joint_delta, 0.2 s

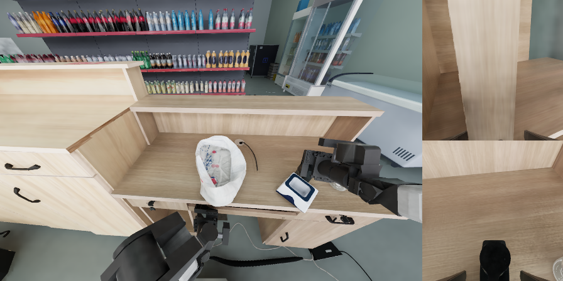R joints 3 111 72 7 11 6, 525 -330 80, 84 -15 -53, -17 -99 1, 74. L joints -41 157 62 68 -37 74, 436 134 -132, 93 -1 -36, -36 2 -93, 74. Camera 185 42 493, 78 7 -62, 8 -100 -2

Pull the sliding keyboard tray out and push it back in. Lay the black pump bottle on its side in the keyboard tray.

R498504500511493498500 L502496502501500502499
